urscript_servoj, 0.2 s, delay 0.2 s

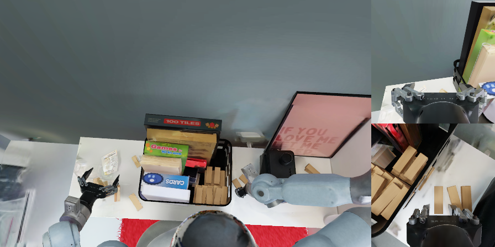R joints 26 33 -105 124 108 -23 43, 275 -196 43, 15 9 -98, 50 -87 0, 44. L joints 107 -79 -73 -135 -17 33 41, 305 339 221, 80 -21 -56, -24 -97 1, 104. Camera 73 39 1284, 37 1 -93, 1 -100 0
servoj([0.4493, 0.5726, -1.8363, 2.1697, 1.8871, -0.3945, 0.7558]) # right
rq_move(146) # right
servoj([1.8685, -1.3827, -1.2751, -2.3478, -0.2919, 0.5744, 0.7197]) # left
rq_move(0) # left

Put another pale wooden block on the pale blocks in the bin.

servoj([0.3889, 0.6201, -1.8374, 2.1052, 1.8591, -0.3492, 0.7360]) # right
rq_move(145) # right
